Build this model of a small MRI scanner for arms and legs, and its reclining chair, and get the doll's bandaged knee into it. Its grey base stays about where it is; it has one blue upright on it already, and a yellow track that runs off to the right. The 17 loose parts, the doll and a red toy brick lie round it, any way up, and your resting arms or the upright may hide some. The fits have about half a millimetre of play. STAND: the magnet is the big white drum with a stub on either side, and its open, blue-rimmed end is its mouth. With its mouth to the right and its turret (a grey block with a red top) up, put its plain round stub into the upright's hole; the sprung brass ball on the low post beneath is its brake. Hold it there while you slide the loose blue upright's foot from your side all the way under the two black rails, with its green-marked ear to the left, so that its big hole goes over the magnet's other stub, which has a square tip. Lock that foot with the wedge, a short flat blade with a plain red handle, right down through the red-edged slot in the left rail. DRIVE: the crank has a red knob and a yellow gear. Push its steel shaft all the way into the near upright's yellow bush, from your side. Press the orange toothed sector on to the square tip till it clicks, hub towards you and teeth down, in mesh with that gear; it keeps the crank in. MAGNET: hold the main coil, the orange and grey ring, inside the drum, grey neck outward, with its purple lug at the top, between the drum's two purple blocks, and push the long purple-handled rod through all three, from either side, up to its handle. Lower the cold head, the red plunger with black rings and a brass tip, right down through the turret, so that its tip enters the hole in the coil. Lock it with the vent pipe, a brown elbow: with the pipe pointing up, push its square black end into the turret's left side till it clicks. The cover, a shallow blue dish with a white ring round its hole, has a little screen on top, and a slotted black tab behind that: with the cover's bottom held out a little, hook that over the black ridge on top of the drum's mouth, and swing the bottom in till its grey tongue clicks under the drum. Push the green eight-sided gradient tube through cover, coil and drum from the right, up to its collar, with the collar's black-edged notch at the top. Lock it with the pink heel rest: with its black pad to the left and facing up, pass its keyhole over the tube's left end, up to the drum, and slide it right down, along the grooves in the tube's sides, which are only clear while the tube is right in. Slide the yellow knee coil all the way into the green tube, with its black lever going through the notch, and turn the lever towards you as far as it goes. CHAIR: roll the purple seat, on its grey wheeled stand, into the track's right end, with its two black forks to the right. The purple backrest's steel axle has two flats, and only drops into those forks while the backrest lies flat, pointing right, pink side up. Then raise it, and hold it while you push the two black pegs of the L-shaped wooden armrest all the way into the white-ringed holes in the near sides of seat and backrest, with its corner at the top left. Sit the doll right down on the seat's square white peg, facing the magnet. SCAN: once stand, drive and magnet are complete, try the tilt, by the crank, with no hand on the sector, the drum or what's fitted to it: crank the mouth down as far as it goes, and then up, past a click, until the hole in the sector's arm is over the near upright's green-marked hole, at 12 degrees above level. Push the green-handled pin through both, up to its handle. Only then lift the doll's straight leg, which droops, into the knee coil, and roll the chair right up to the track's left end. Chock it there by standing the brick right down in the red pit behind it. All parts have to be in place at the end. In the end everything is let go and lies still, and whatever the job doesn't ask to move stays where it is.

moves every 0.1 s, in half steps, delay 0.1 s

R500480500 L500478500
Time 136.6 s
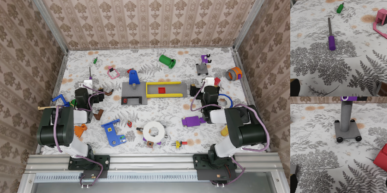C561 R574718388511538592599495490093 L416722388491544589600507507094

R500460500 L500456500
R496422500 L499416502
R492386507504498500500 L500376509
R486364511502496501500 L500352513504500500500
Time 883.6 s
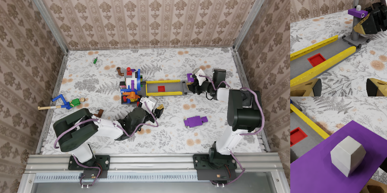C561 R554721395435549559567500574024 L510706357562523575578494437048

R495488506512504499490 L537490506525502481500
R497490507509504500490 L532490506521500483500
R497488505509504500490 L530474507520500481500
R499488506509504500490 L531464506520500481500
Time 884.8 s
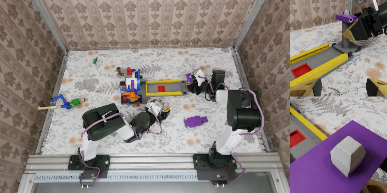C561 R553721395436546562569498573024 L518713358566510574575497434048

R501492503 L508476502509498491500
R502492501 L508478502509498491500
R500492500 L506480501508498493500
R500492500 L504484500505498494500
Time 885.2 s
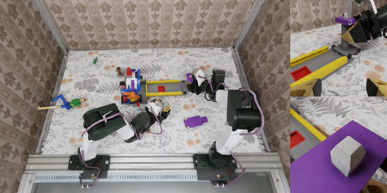C561 R553721395436546562569497573024 L519712358567507574575497434048

R500494500 L502488501504498495500
R500494500 L501494503
R500494500
hold
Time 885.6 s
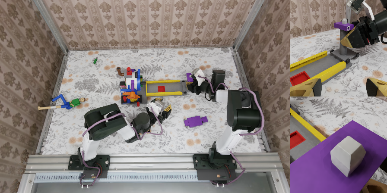C561 R553720395436546562569497573024 L520710358567504574575497433048

hold
hold
hold
hold
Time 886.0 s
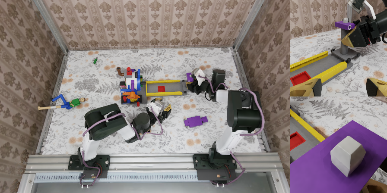C561 R553720395437546562569497572024 L520710358566504575575497434048

R497508501
R496512503496500498490
R494514504
R492516503
R490514502
R490514502
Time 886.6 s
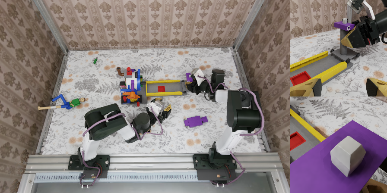C561 R552720395437546562569496573024 L520710358566504575575497434048

R490514502
R490512502
R494512504
R496512503
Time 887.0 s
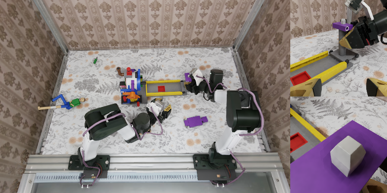C561 R551720395437546562568496573024 L520710358566504575575497434048

R498512504
R498512504
R499512502
R499512502
R499512502
R499514502
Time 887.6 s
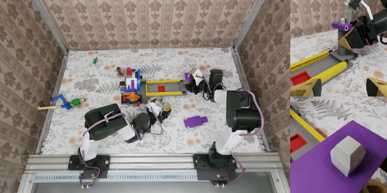C561 R551720396437546562569496573024 L520710358566504575575497434048

R500514500
R500512500
R500506500
hold
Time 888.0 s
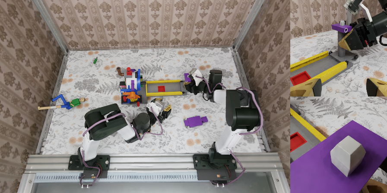C561 R551721396437547562569497573024 L520710358566504575575497434048

hold
R498504499
R496504498
R494504499
R494504499
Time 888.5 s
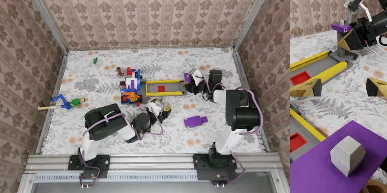C561 R550721396437546562569497573024 L520710358566504575575497434048

R494504499
R494504499
R496504498
R499504497
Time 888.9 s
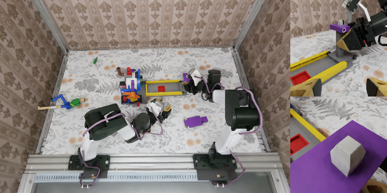C561 R549721396436546562568497573024 L520710358566504575575497434048

R501504498
R503504499
R503504499
R503504499
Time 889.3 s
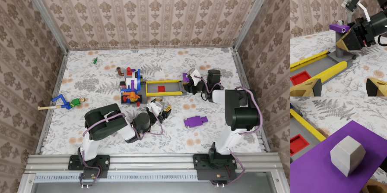C561 R548721396436546562568497573024 L520710358566504575575497434048

R503504499
R503504499
R501504498
R501504498
R501504498
R501504498
R501504498
R488504497
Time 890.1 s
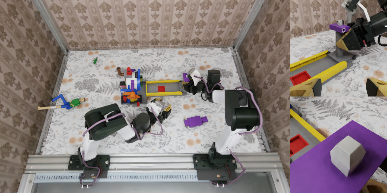C561 R549721396437546562569497573024 L520710358566504575575497434048

R477504498
R475504497
R470502497
R472502498
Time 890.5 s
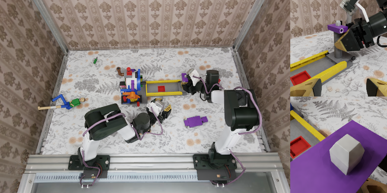C561 R546721396436546562568497573024 L520710358566504575575497434048

R485504499
R491504500
R489504499
R487504498
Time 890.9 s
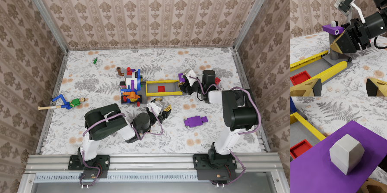C561 R542721395436546561568497573024 L520710358566504575575497434048

R487504498
R492504498
R496504500
R500504500
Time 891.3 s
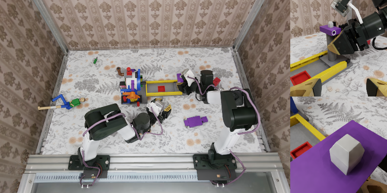C561 R540721395436546562568496573024 L520710358566504575575497434048

R500504500
hold
R500504500
hold
hold
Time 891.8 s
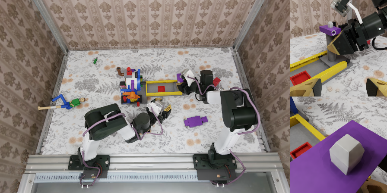C561 R540721395436546562568497573024 L520710358566504575575497434048

hold
hold
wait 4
R487504498
R474502499
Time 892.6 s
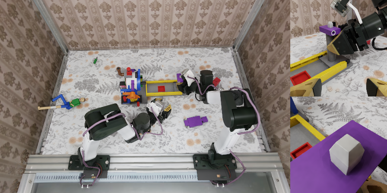C561 R540721395436546562568497573024 L520710358566504575575497434048

R476502500
R478502500499502502490
R480504500
R478504500
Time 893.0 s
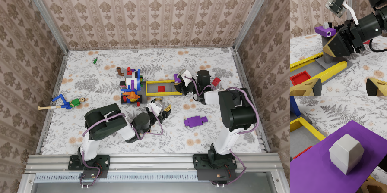C561 R536721395436546562568498573024 L520710358566504575575497434048

R485502499
R488502501
R488504501
R487502500
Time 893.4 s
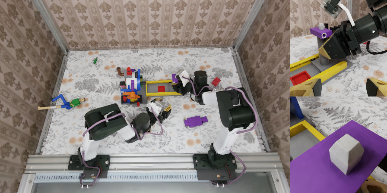C561 R533721395436545562568498573024 L520710358566504575575497434048

R487504500
R488504501
R491504500
R495504502
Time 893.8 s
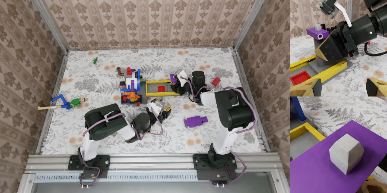C561 R531721395436545562568498573024 L520710358566504575575497434048

R499504502
hold
R502504501
hold
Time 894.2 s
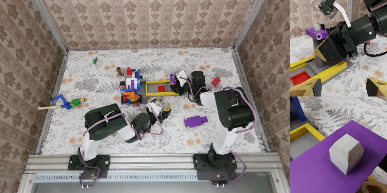C561 R530721395436545562569498573024 L520710358566504575575497434048

hold
hold
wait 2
R502502501
R504502502
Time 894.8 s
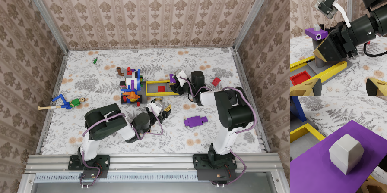C561 R530721395436545562569498573024 L520710358566504575575497434048

R504504502
R504502502
R504502502
R504504502
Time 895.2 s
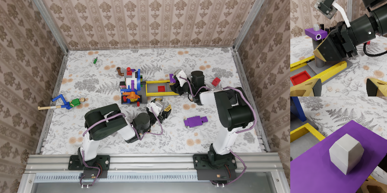C561 R530721395436545562568498573024 L520710358566504575575497434048

R504502502
hold
R502502501500500500516
R502502501500500500515
R502502501500500500514
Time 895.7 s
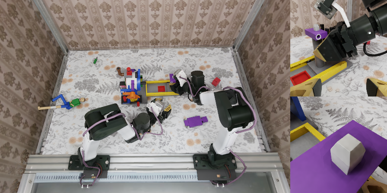C561 R531723395437547562569497572031 L520710358566504575575497434048

R494486499502498505500
R489474499505496509500
R489474499505496509500
R497470496505496509500
R503468493505496509500
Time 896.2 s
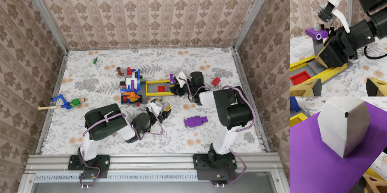C561 R532725395439550562570496572038 L520710358566504575575497434048

R507464486506498507500
R512464484506498507500
R516468476504498506500
R516478475
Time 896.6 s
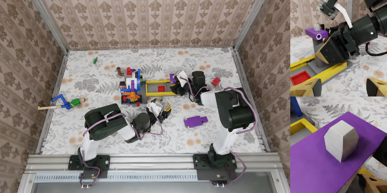C561 R532722395438547563569496572038 L520710358566504575575497434048

R511486477
R509488476
R509488476
R513488473
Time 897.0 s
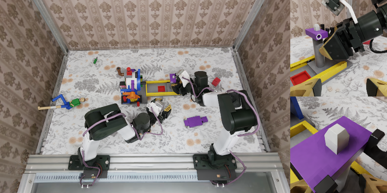C561 R534720393438546563570496572038 L520710358566504575575497434048

R515488474
R513488473
R509494476
R504496478
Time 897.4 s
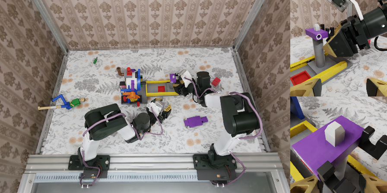C561 R536718392438546564570496571038 L520710358566504575575497434048

R502498481
R502498481
R501498483
R501496483
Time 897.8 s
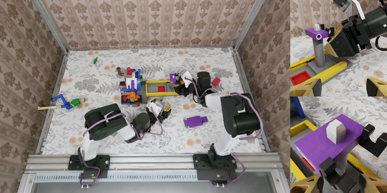C561 R536718391438546563570497572038 L520710358566504575575497434048

R502496487
R500498491
R500500496
hold
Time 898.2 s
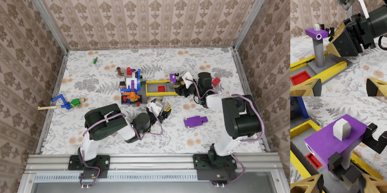C561 R537717390436546562569497572038 L520710358566504575575497434048

hold
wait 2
R507502490497496492506 L487488500500498509500
R514504480496490485506 L475476501499494517500
R522504464491482476512 L461460499500492529500
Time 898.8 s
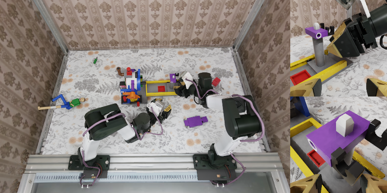C561 R537718389436547561568497573042 L520711358566506575575498434048

R526506455490474469510 L445442498503490537500
R528506449489470464514 L436454496501488545500
R529506448488466459510 L431478496498488555500
R530508441487464458515 L425502495494488564495
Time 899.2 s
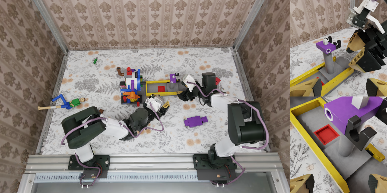C561 R542719382439559552559490580060 L515698357563511577577507436048

R533512436485464457510 L425508495492488567495
R536514433483464457509 L422502496492488567495
R541514433482464454505 L421492498493490565500
R541514433483464452500 L418490496492490567500
